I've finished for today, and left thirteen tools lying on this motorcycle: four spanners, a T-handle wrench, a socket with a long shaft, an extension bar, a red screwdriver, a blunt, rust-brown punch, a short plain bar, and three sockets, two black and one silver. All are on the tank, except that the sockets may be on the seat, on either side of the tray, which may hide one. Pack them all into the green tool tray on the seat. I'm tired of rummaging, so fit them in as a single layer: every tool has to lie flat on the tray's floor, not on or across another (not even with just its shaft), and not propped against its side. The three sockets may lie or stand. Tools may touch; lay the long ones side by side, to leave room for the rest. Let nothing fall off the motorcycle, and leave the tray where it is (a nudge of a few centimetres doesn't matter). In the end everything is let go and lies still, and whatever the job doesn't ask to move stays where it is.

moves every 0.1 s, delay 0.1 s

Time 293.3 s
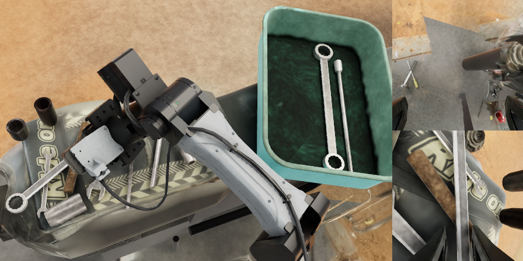C561 R474654320433574496438447558020 L401648283487589544597502524098

R504497501500500500490
R503497499500500500490
R503497500500500500490
R503490500
R502483500501501501490
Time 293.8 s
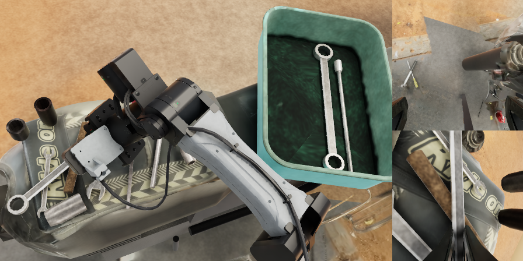C561 R475654319433574496437447557012 L401648283487589544597502524098

R498471504504502505490
R495462507507503507490
R505458506507505507490
R515458506506507507490
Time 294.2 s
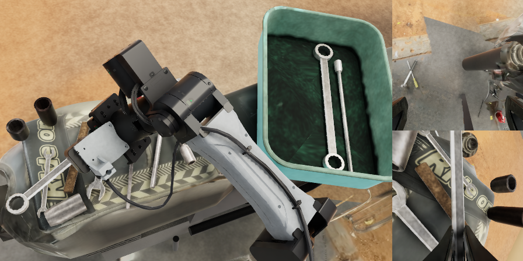C561 R477645318431573498439444556012 L401648283487589544597502524098

R519470505504506505490
R521470504504505505490
R517471500504504505490
R513476498503502504490
